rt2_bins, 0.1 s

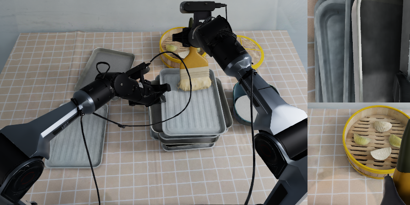R 507 -137 260, 71 1 -70, 2 -100 1, 31. L 346 -34 148, 26 -57 -78, 1 -80 59, 6. Camera -3 -2 727, 50 -1 -86, -2 -100 0

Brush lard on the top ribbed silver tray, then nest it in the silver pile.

0 108 128 127 127 130 127 255 128 128 128 128 128 128 255
